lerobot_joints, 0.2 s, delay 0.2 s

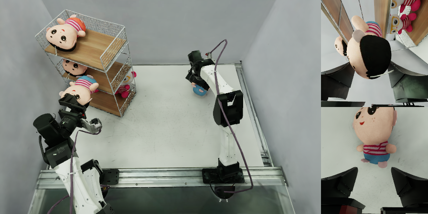R joints 14 128 116 -56 25 47, 495 -231 119, 43 -33 -84, -61 -79 0, 86. L joints 31 32 46 -32 44 108, 245 351 331, 95 -23 -22, -20 13 -97, 77. Camera -156 7 968, 51 -1 -86, -1 -100 0
{"right_j1.pos": 13.9, "right_j2.pos": 128.3, "right_j3.pos": 115.6, "right_j4.pos": -56.4, "right_j5.pos": 24.6, "right_j6.pos": 47.2, "right_grip.pos": 100, "left_j1.pos": 31.4, "left_j2.pos": 32.0, "left_j3.pos": 45.7, "left_j4.pos": -32.1, "left_j5.pos": 43.7, "left_j6.pos": 107.9, "left_grip.pos": 90}

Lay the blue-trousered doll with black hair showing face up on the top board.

{"right_j1.pos": 14.2, "right_j2.pos": 128.2, "right_j3.pos": 114.2, "right_j4.pos": -53.8, "right_j5.pos": 30.0, "right_j6.pos": 48.7, "right_grip.pos": 100, "left_j1.pos": 31.9, "left_j2.pos": 32.2, "left_j3.pos": 46.0, "left_j4.pos": -32.0, "left_j5.pos": 43.4, "left_j6.pos": 108.0, "left_grip.pos": 43}
